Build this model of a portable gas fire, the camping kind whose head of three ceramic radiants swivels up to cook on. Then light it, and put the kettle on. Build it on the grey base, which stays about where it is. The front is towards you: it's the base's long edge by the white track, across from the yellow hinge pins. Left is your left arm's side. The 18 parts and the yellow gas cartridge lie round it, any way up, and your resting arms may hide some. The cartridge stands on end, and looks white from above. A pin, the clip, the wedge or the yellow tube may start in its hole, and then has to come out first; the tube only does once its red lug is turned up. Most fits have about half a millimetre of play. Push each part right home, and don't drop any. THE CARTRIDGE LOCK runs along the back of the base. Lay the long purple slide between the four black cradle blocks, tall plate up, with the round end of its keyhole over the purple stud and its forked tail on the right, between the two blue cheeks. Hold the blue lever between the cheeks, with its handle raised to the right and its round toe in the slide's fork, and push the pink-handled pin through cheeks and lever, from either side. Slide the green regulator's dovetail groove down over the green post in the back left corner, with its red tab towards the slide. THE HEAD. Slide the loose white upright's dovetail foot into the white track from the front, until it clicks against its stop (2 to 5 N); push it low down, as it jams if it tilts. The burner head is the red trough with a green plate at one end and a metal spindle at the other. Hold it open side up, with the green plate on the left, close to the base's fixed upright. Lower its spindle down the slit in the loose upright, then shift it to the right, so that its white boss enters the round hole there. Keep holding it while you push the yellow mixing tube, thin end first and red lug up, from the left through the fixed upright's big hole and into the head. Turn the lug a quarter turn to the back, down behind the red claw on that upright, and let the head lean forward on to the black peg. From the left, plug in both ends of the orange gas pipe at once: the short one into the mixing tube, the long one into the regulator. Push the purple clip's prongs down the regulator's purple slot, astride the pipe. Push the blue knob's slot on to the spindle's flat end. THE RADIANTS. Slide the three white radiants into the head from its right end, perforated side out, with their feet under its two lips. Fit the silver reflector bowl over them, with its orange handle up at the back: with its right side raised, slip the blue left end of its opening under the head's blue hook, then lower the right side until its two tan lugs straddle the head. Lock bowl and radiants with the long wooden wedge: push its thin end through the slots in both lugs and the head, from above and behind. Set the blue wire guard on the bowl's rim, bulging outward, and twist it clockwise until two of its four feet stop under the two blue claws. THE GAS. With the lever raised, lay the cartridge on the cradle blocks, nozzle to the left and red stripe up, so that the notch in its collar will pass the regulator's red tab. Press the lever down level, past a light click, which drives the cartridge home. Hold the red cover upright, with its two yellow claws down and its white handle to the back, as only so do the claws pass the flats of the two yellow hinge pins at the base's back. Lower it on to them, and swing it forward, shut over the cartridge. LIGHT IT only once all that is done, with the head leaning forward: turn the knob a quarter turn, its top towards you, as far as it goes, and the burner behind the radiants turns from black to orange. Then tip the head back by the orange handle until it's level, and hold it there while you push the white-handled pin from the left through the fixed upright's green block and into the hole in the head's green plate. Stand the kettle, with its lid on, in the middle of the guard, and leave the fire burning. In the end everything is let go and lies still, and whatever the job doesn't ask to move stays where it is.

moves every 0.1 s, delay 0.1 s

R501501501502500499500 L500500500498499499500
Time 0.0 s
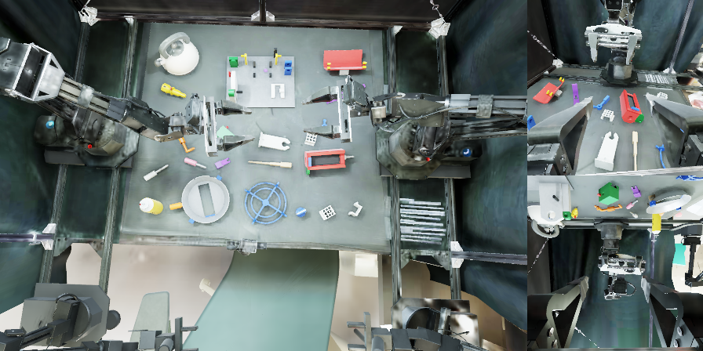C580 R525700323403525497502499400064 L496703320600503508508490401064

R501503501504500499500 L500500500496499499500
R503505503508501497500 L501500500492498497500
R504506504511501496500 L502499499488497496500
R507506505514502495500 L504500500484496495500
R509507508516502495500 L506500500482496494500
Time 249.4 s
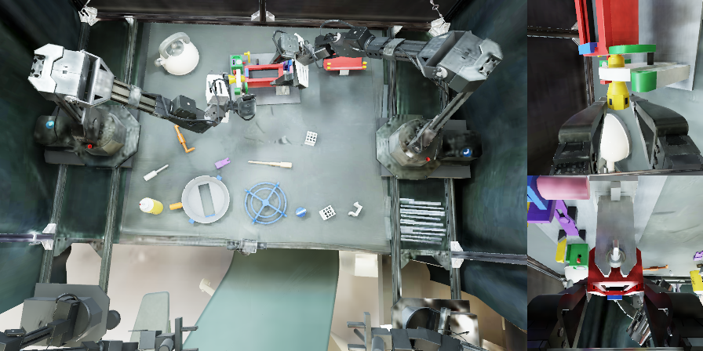C580 R505731367421561494506499400052 L473736368521556580503581442025

hold
hold
L502500499
L502500499
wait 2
L501500500498500500490
L501500500496500500490
L501500499491501499490
L502501499486501498490
L501501498481500498490
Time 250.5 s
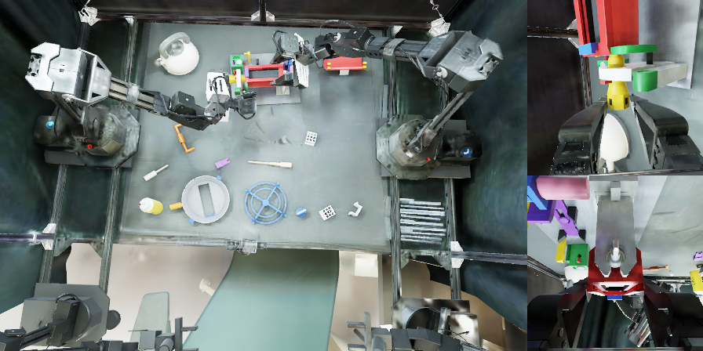C580 R505731367421561494507499400052 L473736368521561576503577437025

L501501498478500497490
L501501498477500497490
L502501497477499496490
L501501497477499496490
L502500497476499496490
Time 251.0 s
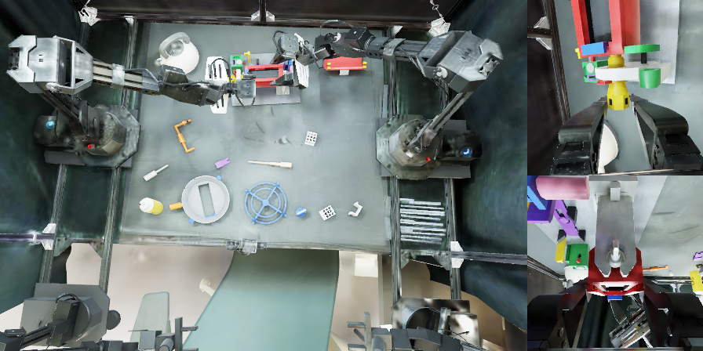C580 R505731367421561494507499400052 L474737368522582553502554416025

L502500497476499496490
L502500497476498496490
L502500496476498496490
L502499497477498496490
L502499497477498497490
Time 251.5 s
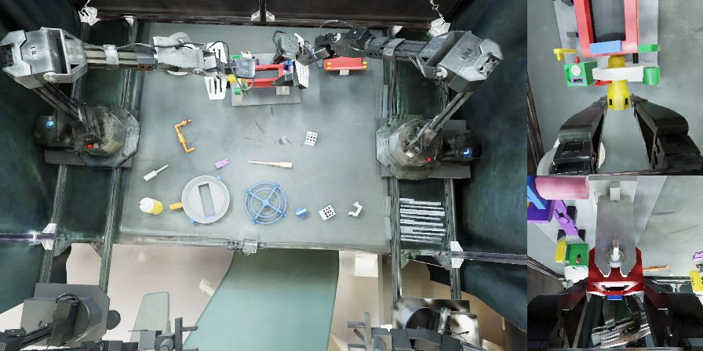C580 R505731367421561494507499400052 L474737367524594526503526403025

L502499496476498497490
L502498497476498497490
L502498497476498497490
L501498498477498498490
L502498498477498498490
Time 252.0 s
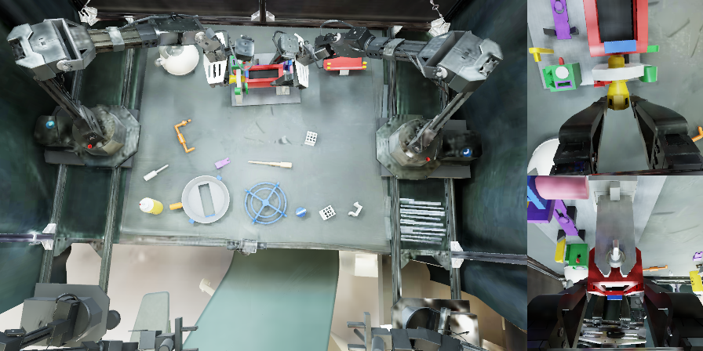C580 R505731367421561494507500400052 L474737366525596490504489401025

L502498498477498497490
L501498498476498497490
L501498498476499497490
L501498499476499497490
L501497499477499497490
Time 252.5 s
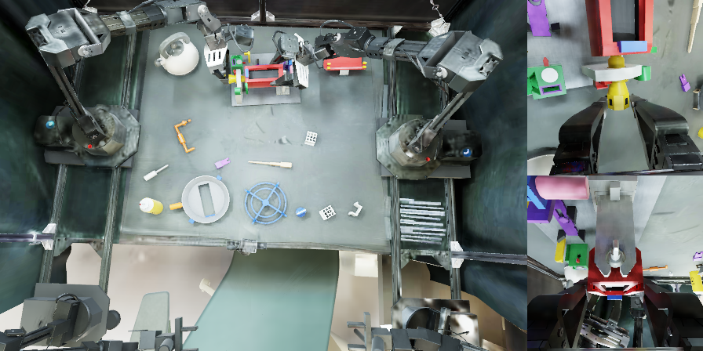C580 R505731367421561494507500400052 L474737365526587459504457410025

L502497499477499497490
L501498500479499497490
L501497500480499497490
L501497500485499498490
L501498500489499498490
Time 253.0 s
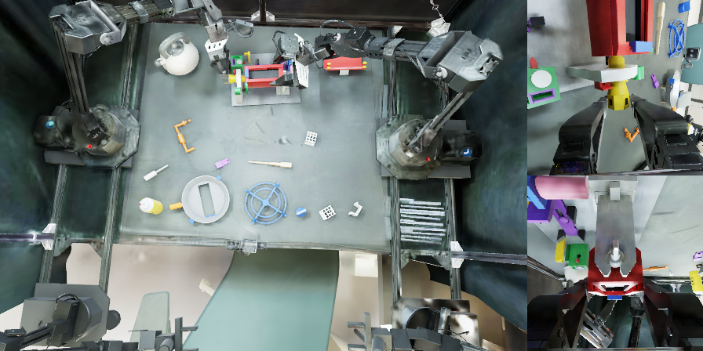C580 R505731367421561494507500400052 L474737365527571435504431427025

L501498501494499498490
L501498500497499498490
hold
L501498501
L501498501
hold
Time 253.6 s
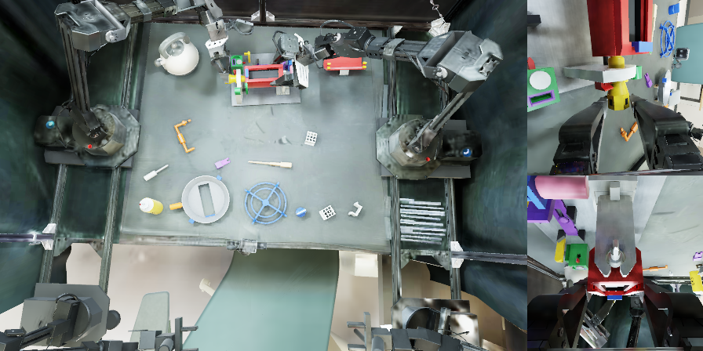C580 R505731367421561494507500400052 L474736365527567431504427432025

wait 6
L500499501
R499500499 L499499500
R498501499500501500490 L498499499498500499490
R496501497 L496499499
R495500497500502500490 L495499498
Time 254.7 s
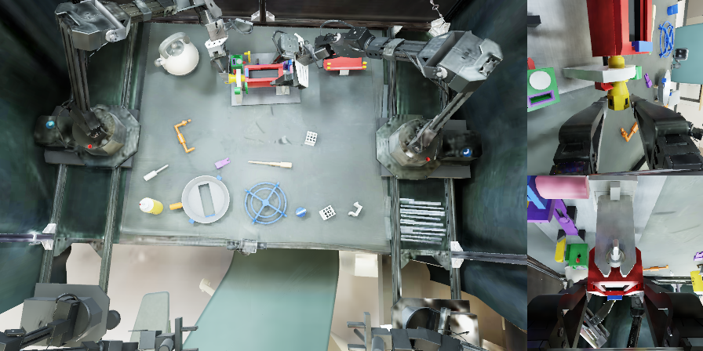C580 R505731368421561495506500400052 L474736365528566430503427432025

R495501495 L495499497498501500490
R494500494 L494499496497501500490
R493500493499501500490 L492499495497502501490
R493500493 L492498494497502501490
R493500492 L491499493497502501490
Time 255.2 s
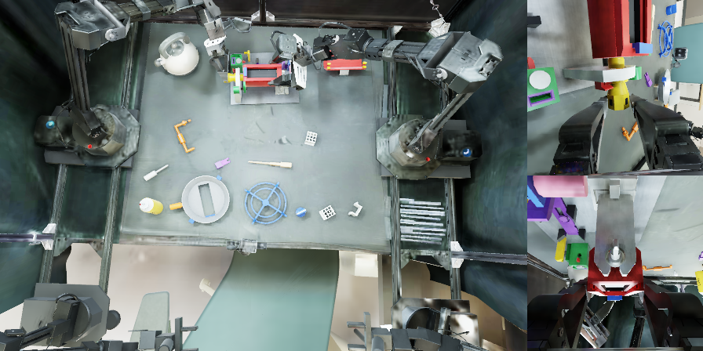C580 R504731368421561498503501400052 L473737366529565430502426432025

R493501492499500500490 L492498493497502501490
R493500492 L492499492497502501490
R494500492 L492499493497502502490
R495500493 L493499493497502502490
R495500493 L494498493497502502490
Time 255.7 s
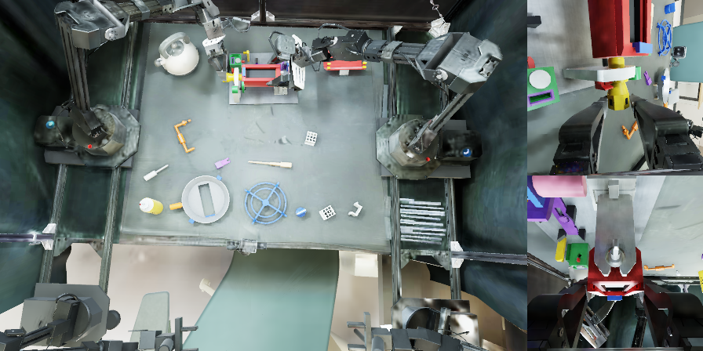C580 R503731367421561499501501400052 L472736366529564429501426433025

R495500493 L494498492498502502490
R495500493 L494499492497502502490
R496500493 L494499493498502501490
R496501494 L494499493498502502490
R497500495 L496498494
R498500496 L496498494
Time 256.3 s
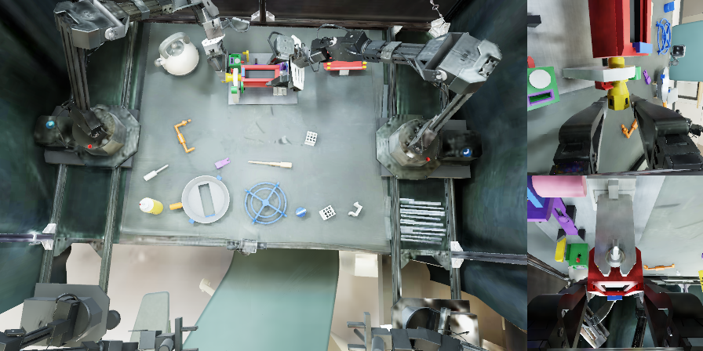C580 R502731367421561499501500400052 L471736366528564428501425434025

R499500496 L497499495
R499500497 L498499496
R500500498 L498499496
R500500498 L498499497
L498499497
L499499497
L499499497
L499499497
L499499497
R500501499502500500490 L499499498
R500501499504500500490 L499499498
R501501499508501500490 L499499498
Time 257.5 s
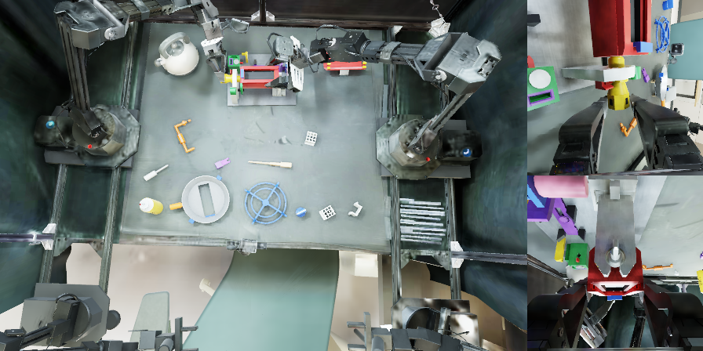C580 R502731366421561499502501400052 L471736365527563428501424434025

R502500498512501500490
R503500498517501500490
R503501498519501500490
R504501498520501500490
R504500498520502500490
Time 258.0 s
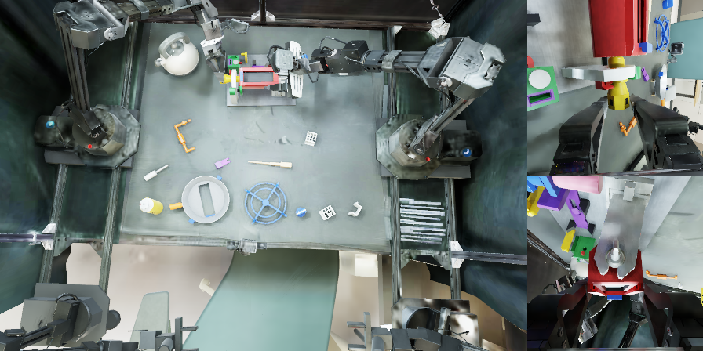C580 R501731365420559510503521402052 L470736365527563427501424435025

R503500498519503500490
R503498499514499497490
R504498499507499497490
R504498500504499498490
R503498501
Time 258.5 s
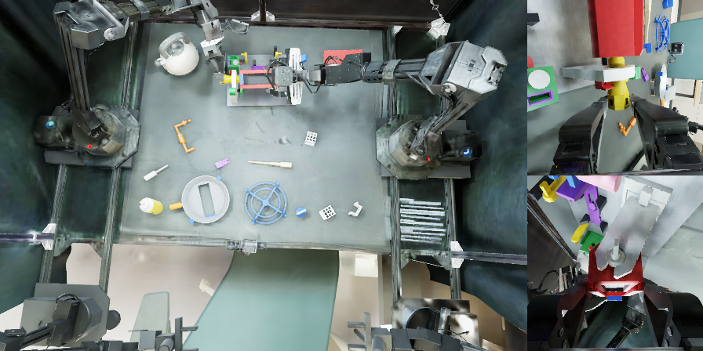C580 R501732365421557523504543410052 L470736364526563427502424435025

R503498501
R503498500
R503498500
R503498501
R502498501
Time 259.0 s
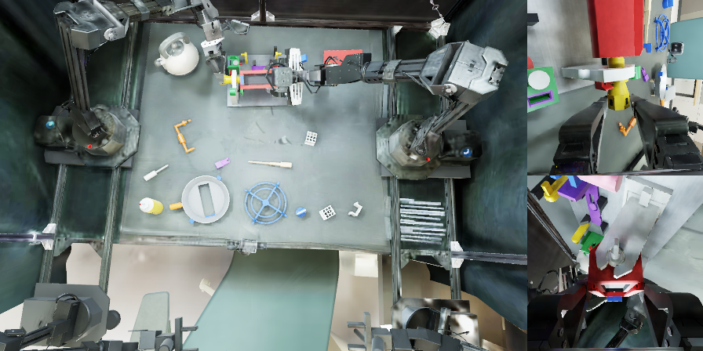C580 R502732364422557524505544410052 L470736364526563427502424435025

R502498502
R501497502 L500499502
R501498502
R501498502501500501514
R501498502501500501513
R501498502500500501511
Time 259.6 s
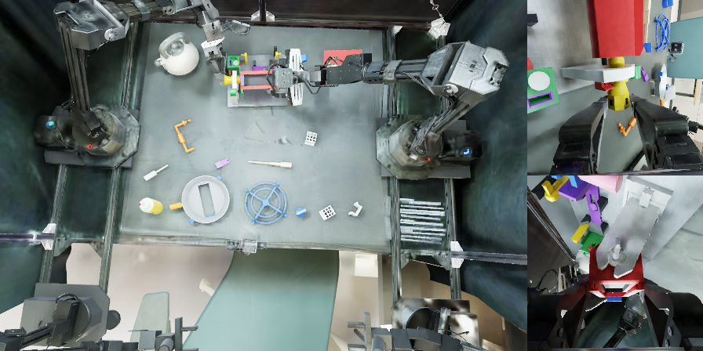C580 R502732364422558523507546411057 L471736364526563427501424435025

R500498503
R500499504
R500499504498502501500
R500500503
R500500503
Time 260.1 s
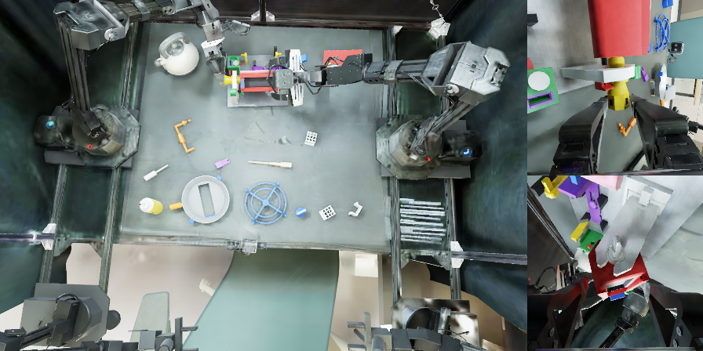C580 R502731363421557523508546411064 L471736364526563427501424435025

R500499504
R501500503
R501500503
R500500502
R501500502
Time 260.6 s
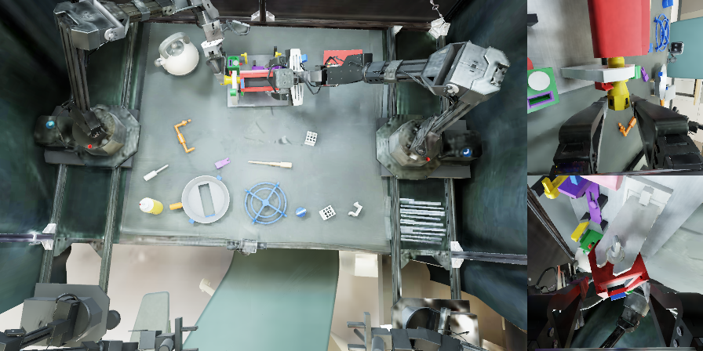C580 R502731364421557523507545411064 L470736364526563427501424435025

R501500502
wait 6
L500500501500500499516
L500500501500500499516
L500501500500500500513
L501502500
L501502499
L501502499
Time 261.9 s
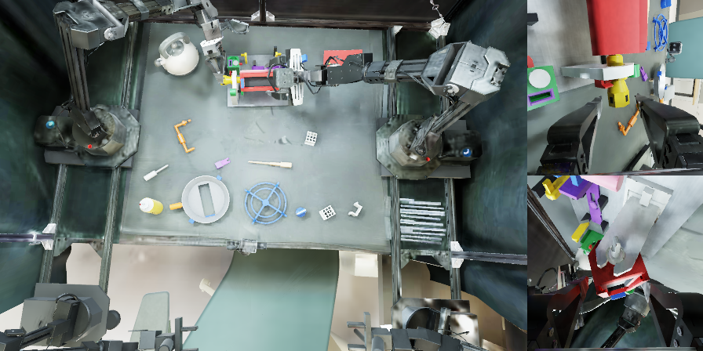C580 R502731364421557523507545411064 L470736364527563427501424435039

hold
hold
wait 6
R503498500 L499498502
R505496499 L498495505
R513491498 L496490510500501500500
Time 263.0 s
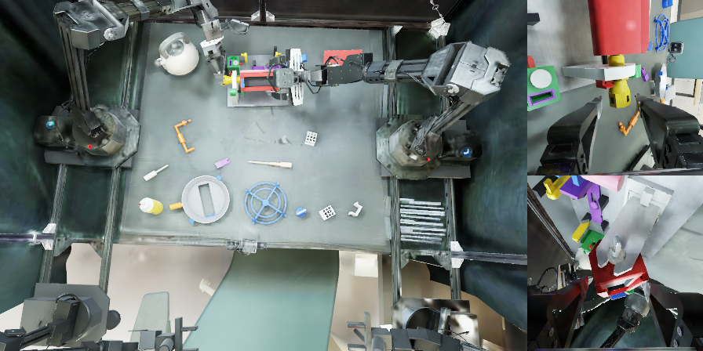C580 R502731364421557523507545411064 L470736364526563427501424435039

R520487496 L494486516502502499500
R526481499 L492485519504504499500
R530480502 L490486519507507500500
R521487502 L494489513506506499500
R517492510502498498500 L494491508507507499500
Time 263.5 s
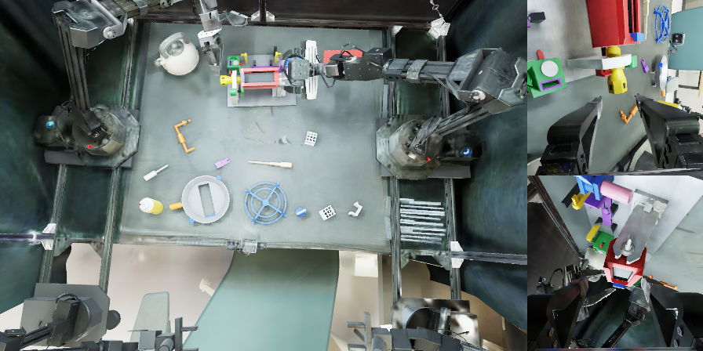C580 R513723367421556525503544410064 L467732369521566428498427432039

R515493514501497498500 L492493505509510498500
R512495513500497499500 L494493504508509498500
R507495521500497500500 L494495499509510499500
R501495525500496500500 L493497496510511499500
R499497525499497500500 L493497495509511499500
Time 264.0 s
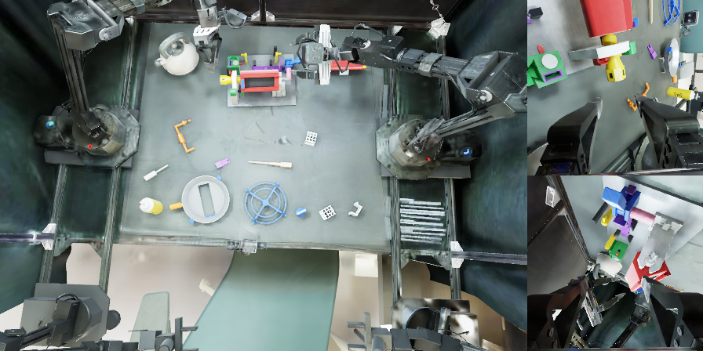C580 R520720375422557526504546411064 L464730371514573433489433426039

R498501526 L489501490509511499500
R495503526499497499500 L486504486510513500500
R493504519499497500500 L483506480512515500500
R493504513 L483508476512515500500
R491504502499497500500 L482510473512515500500
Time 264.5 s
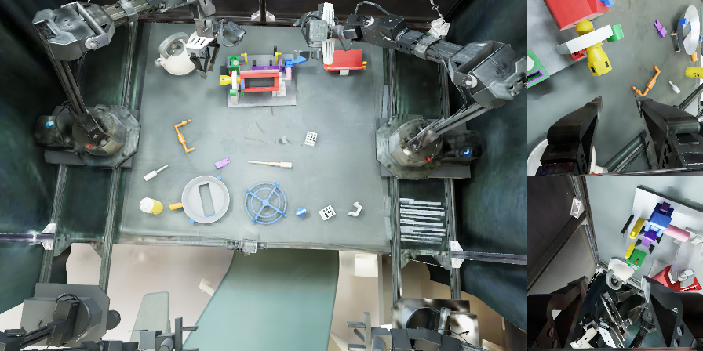C580 R523718390422557526504546411064 L459730365503583445472448419039

R490503496499497500500 L481512472512515501500
R491504494499497499500 L481513471512515501500
R492504493499497499500 L481514469512516501500
R492504493 L481515469512516501500
R491503494 L481516467512516501500
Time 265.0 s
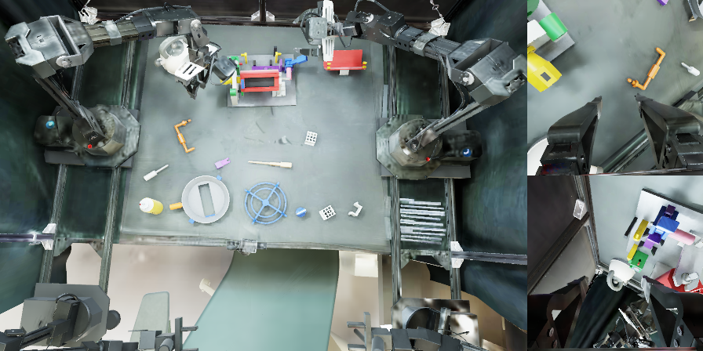C580 R522719391422557526505547412064 L452734352493592463453464420039

R493503494 L481517468512515501500
R494501494 L481518468512515501500
R496501496 L481517470512515501500
R497500498 L482517471512515501500
L483517473512515502500
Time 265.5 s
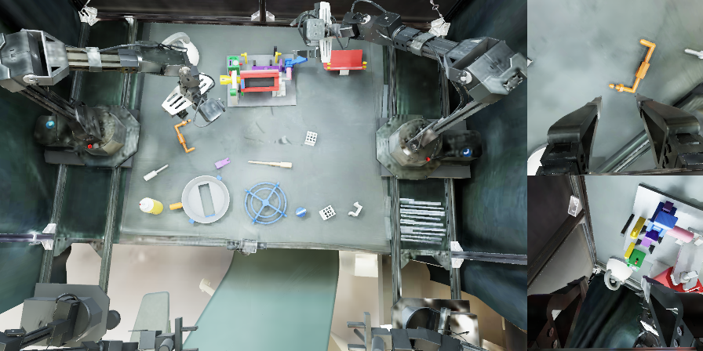C580 R521719390422557524506545411064 L445739338488598483434479428039

L485516476512514502500
L489512485509510502500
L491511489508509502500
L491511491508508502500
L491511490508509502500
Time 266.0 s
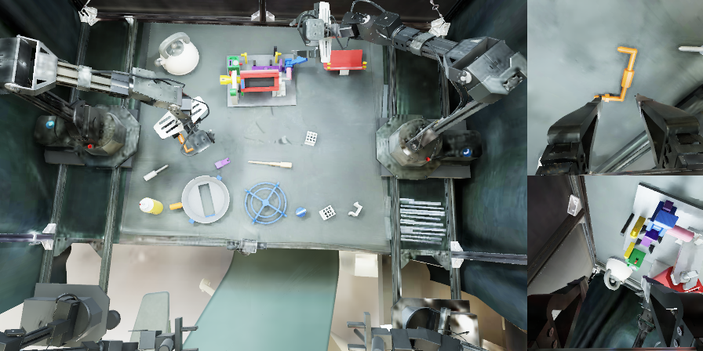C580 R520719390422557524507545411064 L441742329487599498423488437039

L492509493506506502500
L493508496506506502500
L493508497506506502500
L494508496507508502500
L494508496507507502500
